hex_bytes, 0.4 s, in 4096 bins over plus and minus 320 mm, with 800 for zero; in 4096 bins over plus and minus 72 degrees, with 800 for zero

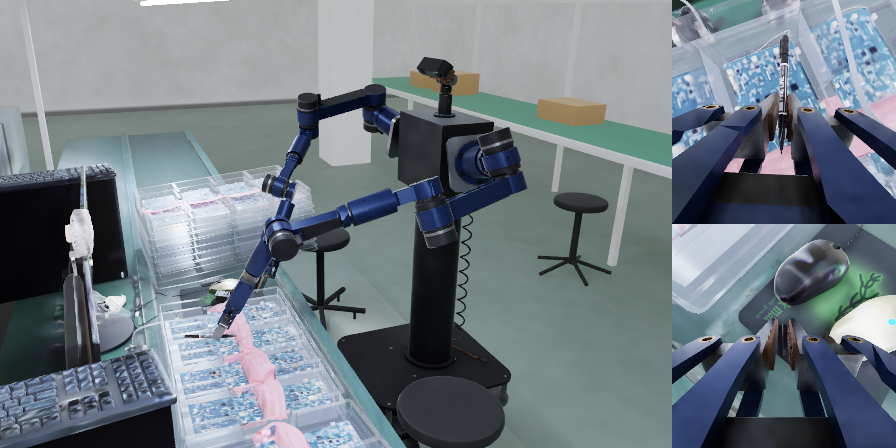R -245 824 1671, -32 83 -47, -85 -2 53, 10. L -295 768 1304, -49 87 4, 6 -1 100, 8. Camera 859, 0 34 94, 100 0 0

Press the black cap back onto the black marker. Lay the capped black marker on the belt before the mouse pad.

87775B72277387D683FFF85988F7087907F285BFFF
